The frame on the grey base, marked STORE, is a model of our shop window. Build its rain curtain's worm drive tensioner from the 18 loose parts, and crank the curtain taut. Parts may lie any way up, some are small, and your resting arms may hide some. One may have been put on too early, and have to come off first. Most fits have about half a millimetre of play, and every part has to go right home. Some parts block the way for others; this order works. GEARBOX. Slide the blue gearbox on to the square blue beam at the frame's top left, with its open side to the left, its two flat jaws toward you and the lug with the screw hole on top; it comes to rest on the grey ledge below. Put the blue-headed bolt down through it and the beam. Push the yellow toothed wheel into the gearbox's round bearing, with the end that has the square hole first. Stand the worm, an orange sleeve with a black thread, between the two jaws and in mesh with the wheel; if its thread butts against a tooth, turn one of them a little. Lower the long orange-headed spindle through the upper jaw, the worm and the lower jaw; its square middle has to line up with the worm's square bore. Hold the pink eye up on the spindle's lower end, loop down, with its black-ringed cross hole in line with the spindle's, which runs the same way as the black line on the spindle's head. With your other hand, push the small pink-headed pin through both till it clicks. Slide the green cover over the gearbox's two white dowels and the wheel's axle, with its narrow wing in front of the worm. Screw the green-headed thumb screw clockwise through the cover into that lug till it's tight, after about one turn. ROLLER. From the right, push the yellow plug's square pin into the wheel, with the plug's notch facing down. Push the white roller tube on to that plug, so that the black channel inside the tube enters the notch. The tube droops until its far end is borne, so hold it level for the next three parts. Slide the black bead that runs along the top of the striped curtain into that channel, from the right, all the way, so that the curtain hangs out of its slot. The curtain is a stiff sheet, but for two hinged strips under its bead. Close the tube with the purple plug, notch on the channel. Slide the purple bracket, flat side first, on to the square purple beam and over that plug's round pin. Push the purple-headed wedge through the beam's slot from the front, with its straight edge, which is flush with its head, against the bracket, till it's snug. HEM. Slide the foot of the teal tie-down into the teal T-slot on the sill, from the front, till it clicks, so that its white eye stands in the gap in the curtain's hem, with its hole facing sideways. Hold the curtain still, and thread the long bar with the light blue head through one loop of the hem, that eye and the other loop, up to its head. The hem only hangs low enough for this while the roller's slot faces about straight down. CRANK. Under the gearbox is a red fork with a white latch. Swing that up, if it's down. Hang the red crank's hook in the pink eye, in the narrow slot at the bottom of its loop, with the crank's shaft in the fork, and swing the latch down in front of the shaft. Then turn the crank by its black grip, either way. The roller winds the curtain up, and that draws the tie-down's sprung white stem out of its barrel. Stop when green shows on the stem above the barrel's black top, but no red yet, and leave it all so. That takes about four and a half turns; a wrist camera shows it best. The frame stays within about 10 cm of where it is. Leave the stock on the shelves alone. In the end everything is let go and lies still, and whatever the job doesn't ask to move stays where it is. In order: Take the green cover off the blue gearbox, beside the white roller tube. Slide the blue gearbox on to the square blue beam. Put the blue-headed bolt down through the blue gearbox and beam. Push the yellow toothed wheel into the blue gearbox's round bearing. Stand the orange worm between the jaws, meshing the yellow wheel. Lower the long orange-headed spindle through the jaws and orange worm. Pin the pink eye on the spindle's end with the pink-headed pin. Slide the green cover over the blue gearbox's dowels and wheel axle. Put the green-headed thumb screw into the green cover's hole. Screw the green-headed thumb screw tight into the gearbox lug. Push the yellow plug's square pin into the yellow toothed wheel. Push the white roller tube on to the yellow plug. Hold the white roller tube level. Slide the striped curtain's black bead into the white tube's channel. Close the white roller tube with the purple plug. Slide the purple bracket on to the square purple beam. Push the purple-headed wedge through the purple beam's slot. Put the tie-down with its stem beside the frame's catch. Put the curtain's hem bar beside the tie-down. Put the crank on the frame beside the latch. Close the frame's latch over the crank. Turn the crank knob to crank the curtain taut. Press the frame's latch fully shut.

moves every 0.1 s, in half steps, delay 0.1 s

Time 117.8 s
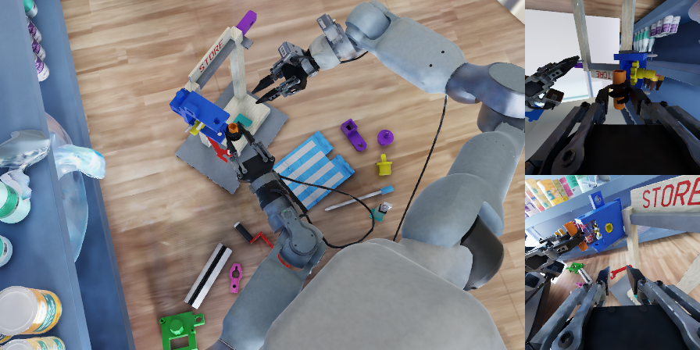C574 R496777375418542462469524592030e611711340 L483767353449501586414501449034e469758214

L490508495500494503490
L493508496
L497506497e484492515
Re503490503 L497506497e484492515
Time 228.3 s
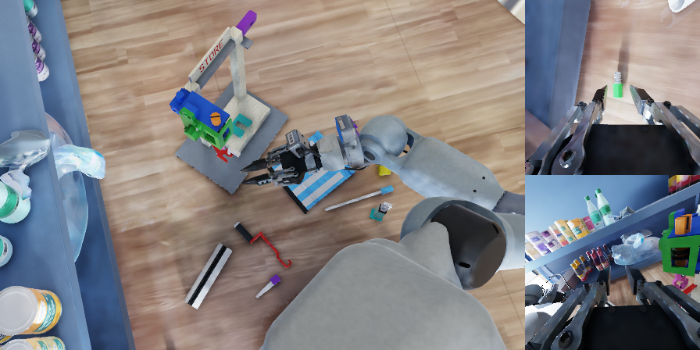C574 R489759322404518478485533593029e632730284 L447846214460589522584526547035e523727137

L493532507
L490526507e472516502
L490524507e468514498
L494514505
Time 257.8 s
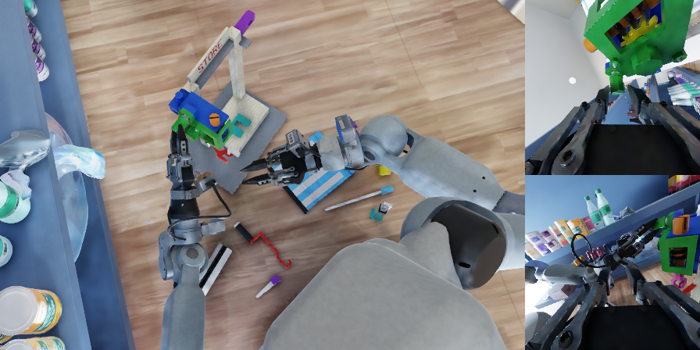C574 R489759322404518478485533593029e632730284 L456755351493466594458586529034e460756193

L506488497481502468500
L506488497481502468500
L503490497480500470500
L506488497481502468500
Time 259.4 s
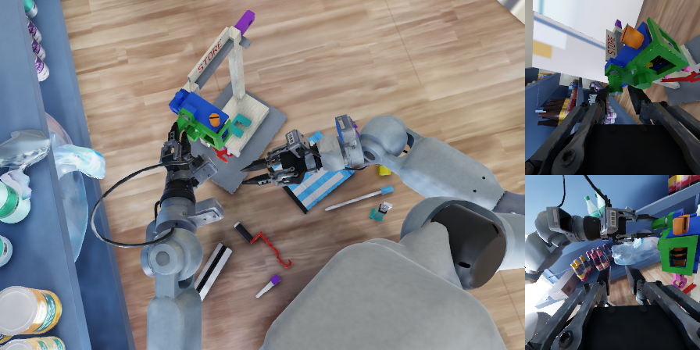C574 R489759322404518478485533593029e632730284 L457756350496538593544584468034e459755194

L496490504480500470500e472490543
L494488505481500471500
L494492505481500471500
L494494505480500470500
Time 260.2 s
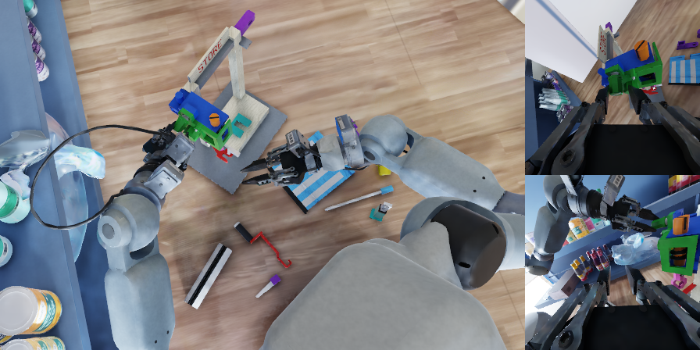C574 R489759322404518478485533593029e632730284 L458755350519561577573543447034e451751211

L494496505
hold
hold
L501500501500502500466
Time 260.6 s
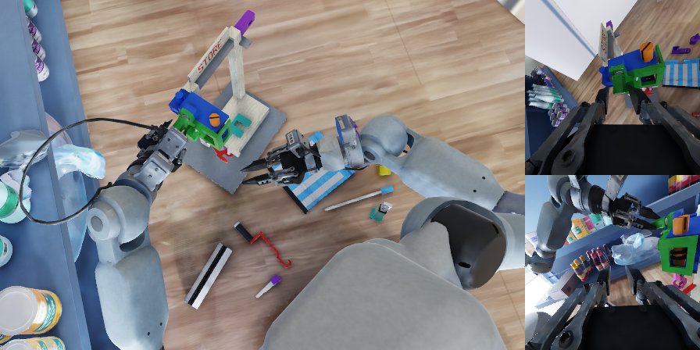C574 R489759322404518478485533593029e632730284 L456755350519562576574541447034e450750214

L501500501500502500466
L501498501500500500477
L501498501500500500479
L501500501500500500479
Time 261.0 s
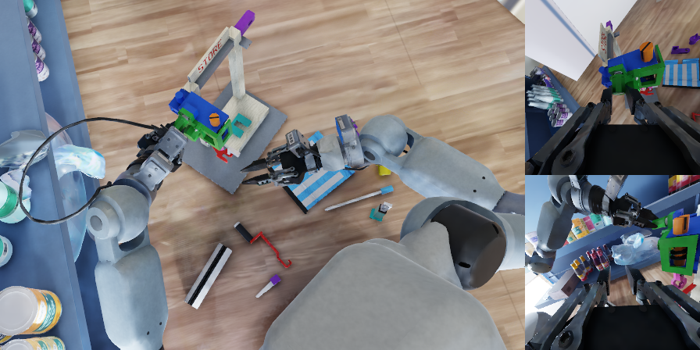C574 R489759322404518478485533593029e632730284 L457755350520562576574541447023e450751213

L501500501500500500479
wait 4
L500500500509500513490
L500498500519500526490
L501500499523500530490
L501500499523500530490
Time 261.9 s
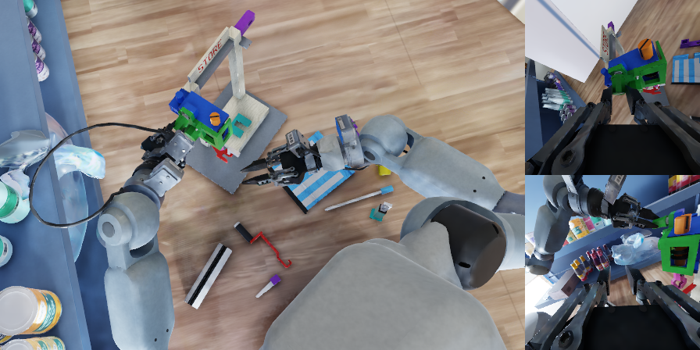C574 R489759322404518478485533593029e632730284 L457755351511556582567556452023e452752208

L501500499522500529490
L501500499522498529490
L501500499522498532490
L501500499522500532490
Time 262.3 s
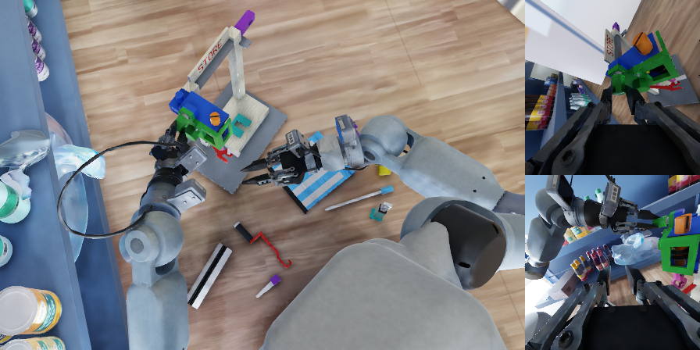C574 R489759322404518478485533593029e632730284 L457755351500544590553576463023e456754199

L500500497520500530490
L500500497522500529490
L500500497522500529490
L499500499522500529490
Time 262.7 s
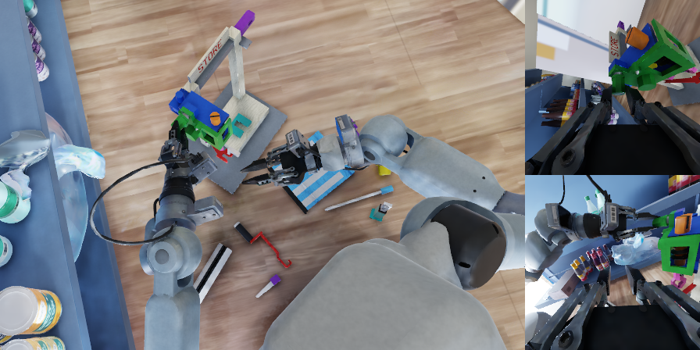C574 R489759322404518478485533593029e632730284 L457754351492528596534591476023e458755192

L500500500520500530490
L501500499522498532490
L500500497523498530490
L499502499522500529490
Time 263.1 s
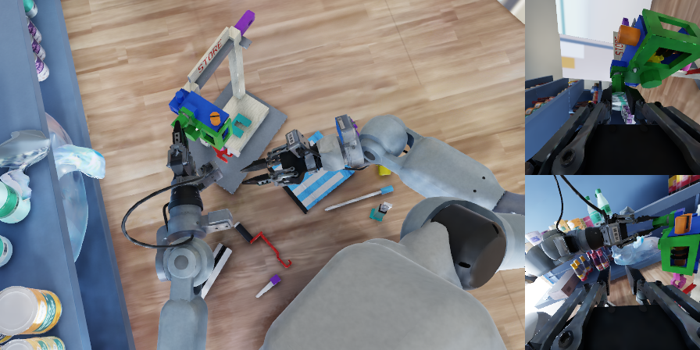C574 R489759322404518478485533593029e632730284 L457754351487511599513599491023e459755187

L499500499520500530490
L500500500520500530490
L500500500522500529490
L499500499522500529490
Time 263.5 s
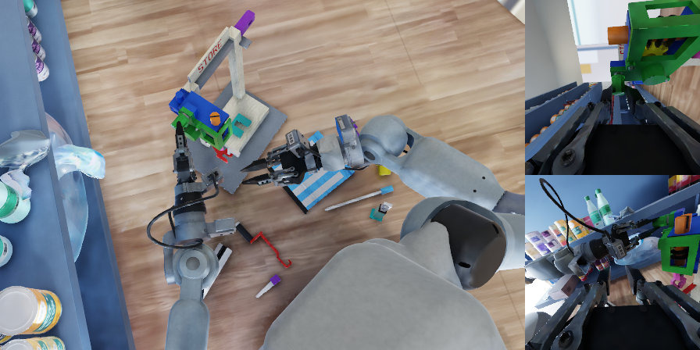C574 R489759322404518478485533593029e632730284 L457754351486492599491599506023e460755187

L500500500523500530490
L501500501522500532490
L500500503520500530490
L499498501520500530490
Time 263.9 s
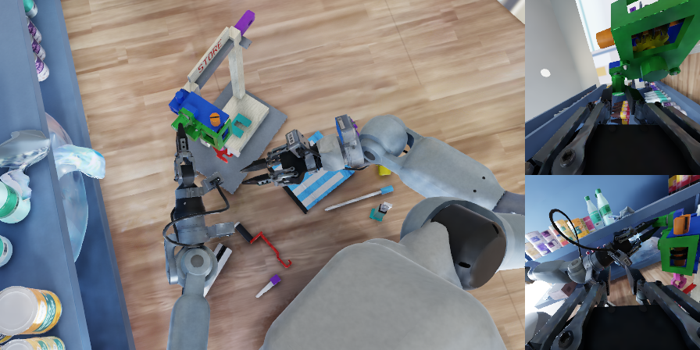C574 R489759322404518478485533593029e632730284 L457754351490475596470593521023e460755190

L499500501523500530490
L500500503523500530490
L500500503522498532490
L500498500522498532490
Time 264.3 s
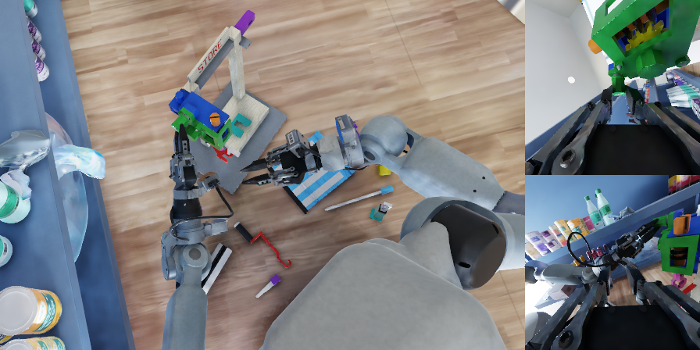C574 R489759322404518478485533593029e632730284 L457754351497458591450579535023e460756197

L499498501520500530490
L499498501522500532490
L499498501522500532490
L499498501522500532490
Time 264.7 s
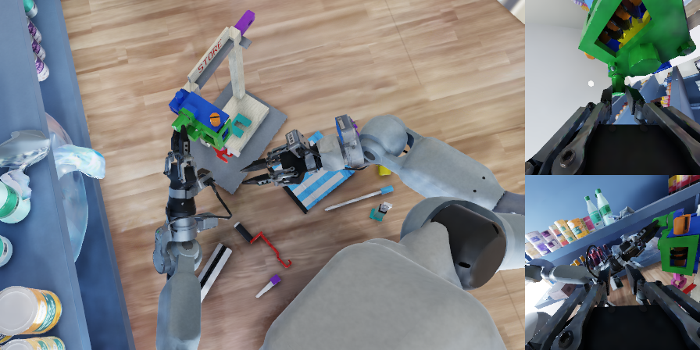C574 R489759322404518478485533593029e632730284 L457754351507446584435561545023e460756207

L499498501522500532490
L500498500523500533490
L499498501515500519490
L499498501505500506490
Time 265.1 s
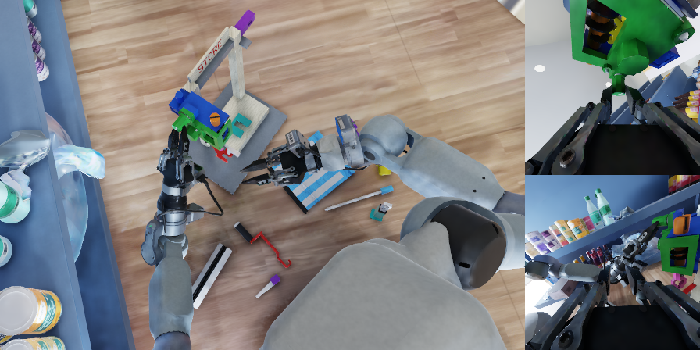C574 R489759322404518478485533593029e632730284 L457754351519437576425541552023e460754217

hold
hold
hold
L500498500500500500514
L501500499500500500513
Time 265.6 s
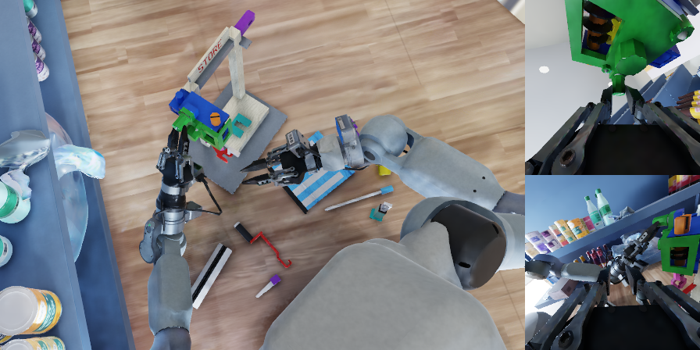C574 R489759322404518478485533593029e632730284 L457754351519437575425541553023e460754219

L501500499500500500511
hold
L499504499
L499504499
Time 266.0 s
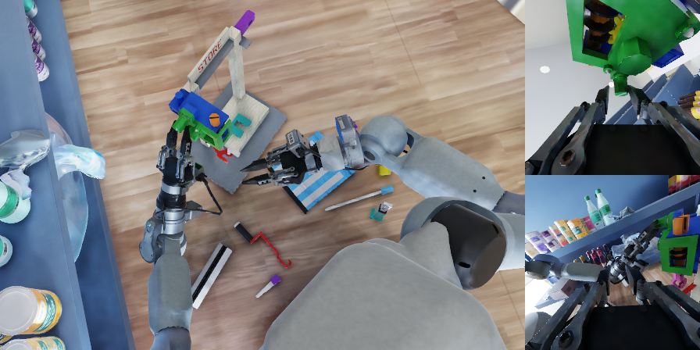C574 R489759322404518478485533593029e632730284 L458753351519437575425540553034e460754217

L499504499
L497504500
hold
L497502500491500487500
L500500500481500474500
L511498495480500470500
L514492495481502468500
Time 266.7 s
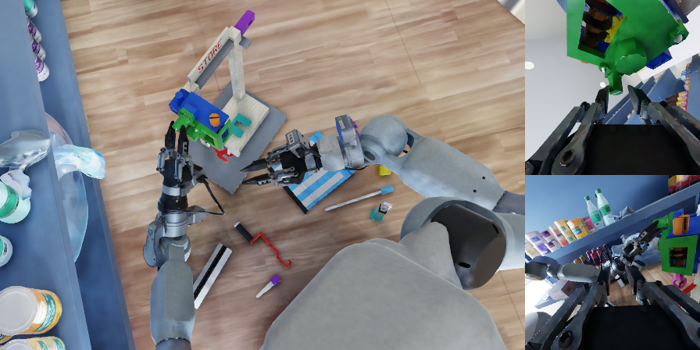C574 R489759322404518478485533593029e632730284 L456755352509444582431557546034e460755210

L513490496481502468500
L510490496481502468500
L513492496481502468500
L510492496481502468500
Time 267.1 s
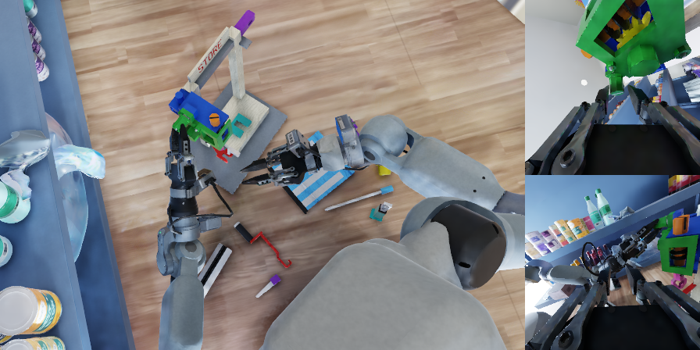C574 R489759322404518478485533593029e632730284 L456755352497456590447577536034e460756199

L510492496481502468500
L510490496481502468500
L509490497481500468500
L506488497481500468500
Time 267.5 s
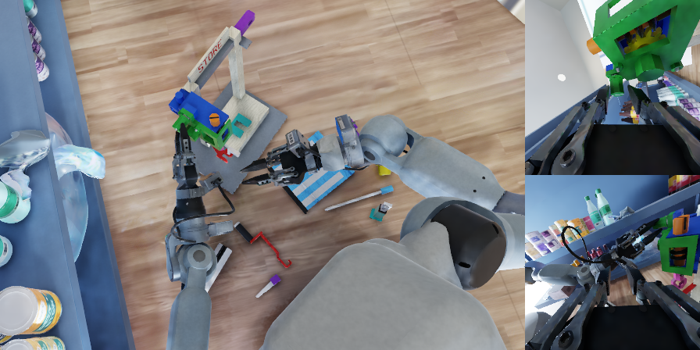C574 R489759322404518478485533593029e632730284 L457755352488473595467592522034e461756191

L506488497481502468500
L503488497480502470500
L503488497480500470500
L504486499481500468500
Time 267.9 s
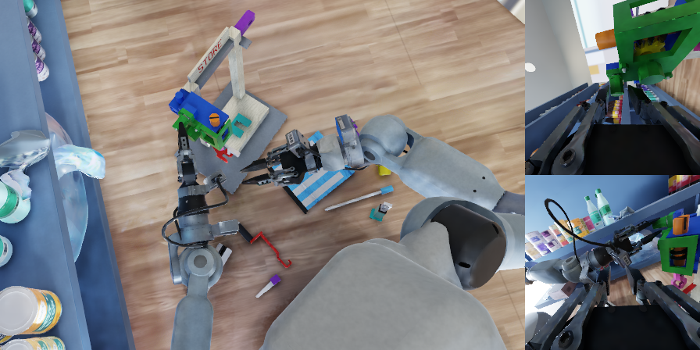C574 R489759322404518478485533593029e632730284 L457756351484491598489599507034e461756187

L504488499483500470500
L501488499481500471500
L501490499480500470500
L500486500481500468500
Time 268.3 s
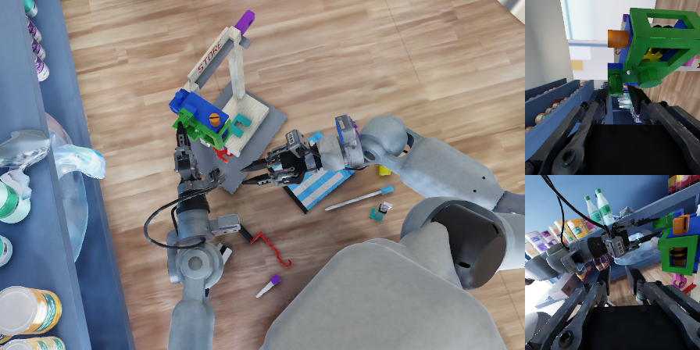C574 R489759322404518478485533593029e632730284 L458756351484511598511599491034e461756187

L499484501483500470500
L497486503483500470500
L498486504481500471500
L497486503480498470500
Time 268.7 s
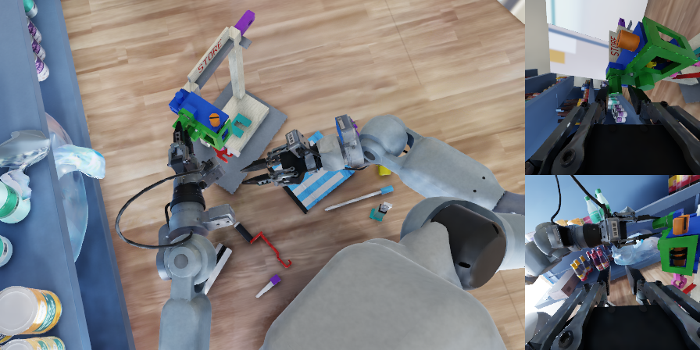C574 R489759322404518478485533593029e632730284 L458756350489529595533591476034e461756191

L497486503481498468500
L497486506483500470500
L494486505481500471500e477492546
L494488505481498471500e476490550
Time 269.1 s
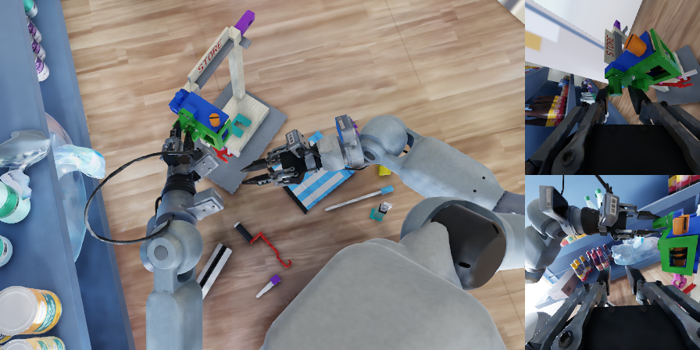C574 R489759322404518478485533593029e632730284 L459755350497545589553576463034e459756199

L491490505481498471500
L494492505480500470500
L491492505480500470500
L491492505480498470500
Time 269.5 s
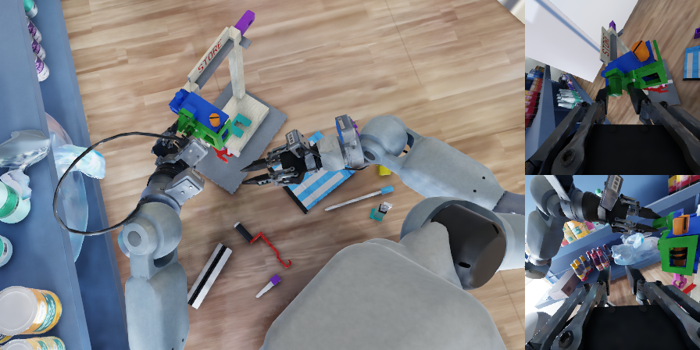C574 R489759322404518478485533593029e632730284 L459755350509558581568556453034e454753209

L491494505480498470500
L493494507480500470500
L491496505489498483500
L491496505
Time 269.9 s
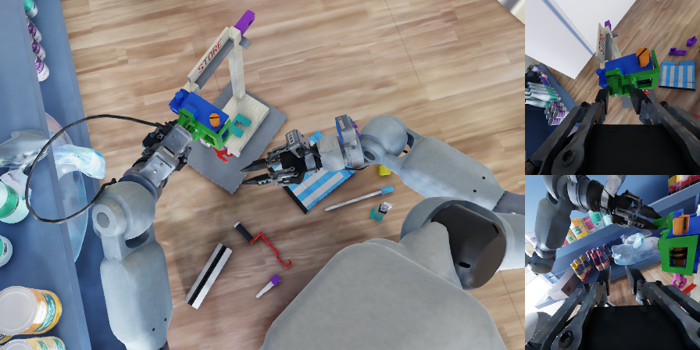C574 R489759322404518478485533593029e632730284 L458754351520565574577536448034e451750217

hold
hold
L501500501500500500466
L501500501500500500466
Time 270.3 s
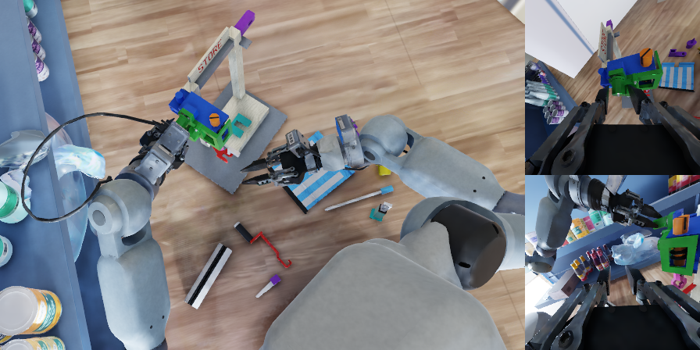C574 R489759322404518478485533593029e632730284 L458754351520565574577536448024e451750217

L500500500500500500477
L500500500500500500479
L500500500500500500479
L500500500500500500479
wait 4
L500500500508500514490
L500500500518500527490
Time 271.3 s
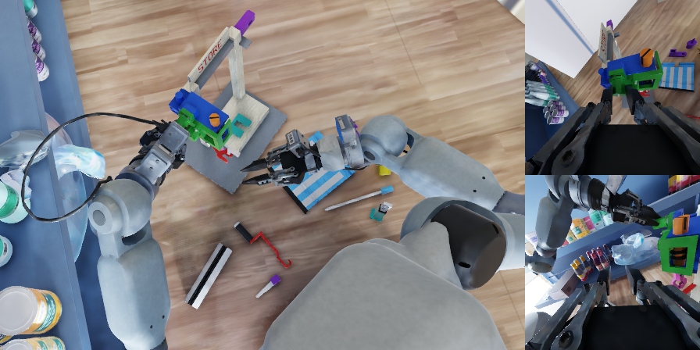C574 R489759322404518478485533593029e632730284 L458754351518564575576540448022e452751215

L501502499522502532490
L500502497522500532490
L500502497523500533490
L500502497523500533490
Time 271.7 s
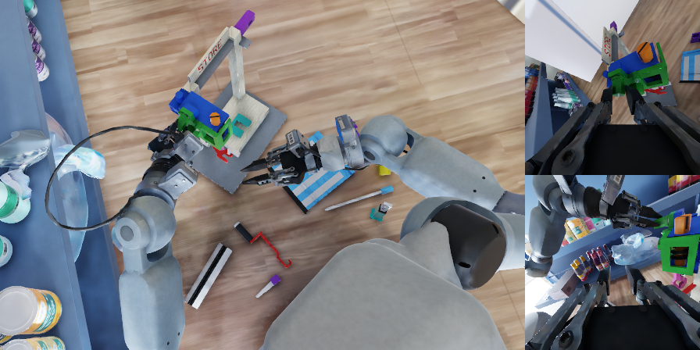C574 R489759322404518478485533593029e632730284 L458754351504553585563564456022e455754207

L500502497522500532490
L500502497522500532490
L499502499522500532490
L499502499522500532490
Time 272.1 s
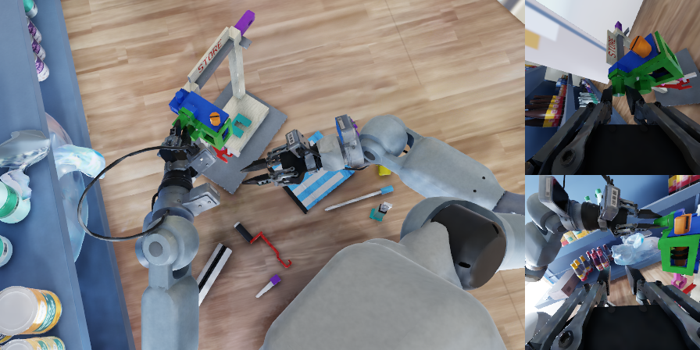C574 R489759322404518478485533593029e632730284 L458754351494539592546583468022e459756197

L499502499522500532490
L499502499522498532490
L499502499522498532490
L499502499522500532490
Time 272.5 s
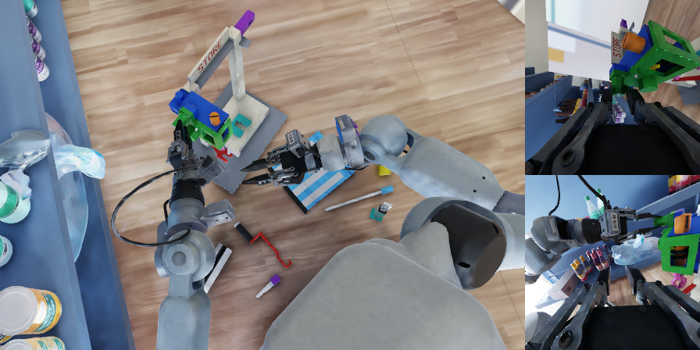C574 R489759322404518478485533593029e632730284 L458754351486521597526595483022e460756190

L499502499522500532490
L497502500522500532490
L497502500522500532490
L497500500522500532490
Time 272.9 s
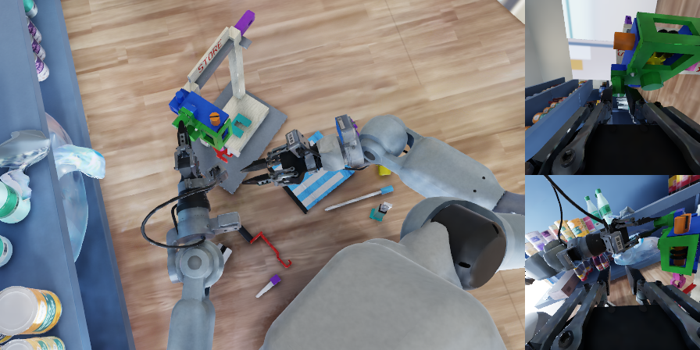C574 R489759322404518478485533593029e632730284 L458754351484502599503600498022e461756187

L497502500522500532490
L497500500522500532490
L497500503522500532490
L497498503523500533490
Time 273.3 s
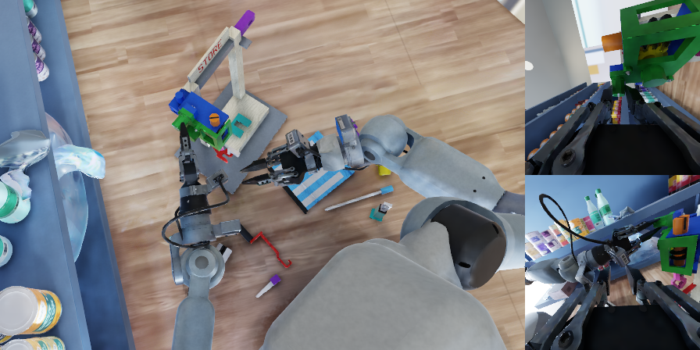C574 R489759322404518478485533593029e632730284 L458755351486483598480597514022e461756188

L497498503523500533490
L497498503523500533490
L496496504523498533490
L496496504522498532480
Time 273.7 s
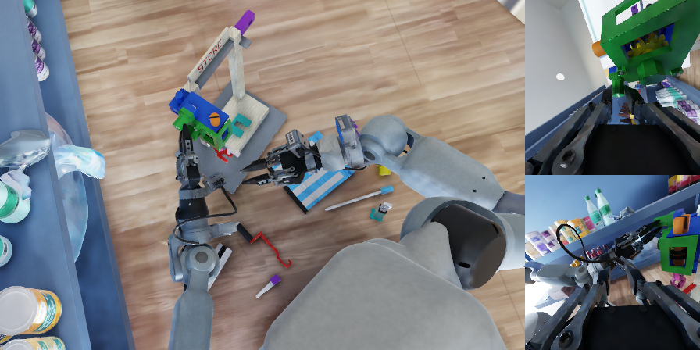C574 R489759322404518478485533593029e632730284 L459755351492465593458586529020e461756193

L494496503512500519481
L493494504505500506482
L494492503501500501483
L494492503
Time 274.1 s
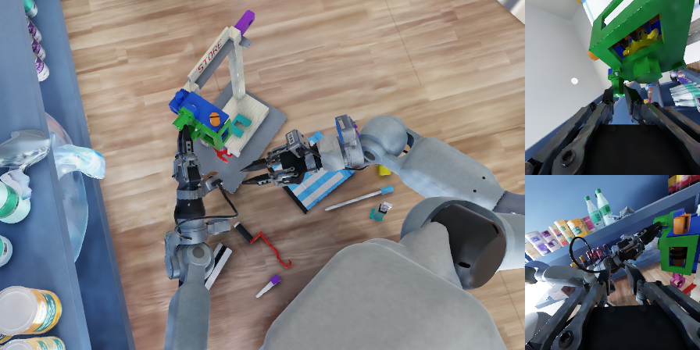C574 R489759322404518478485533593029e632730284 L459755351496460591452581534019e460756196

L496492504
L494492503
L494492503
L494492503
L494492503
L494492503
L494492503
L494492503
L494492503
L499496501500498500516
L500498500500500500516
L500498500500500500513
hold
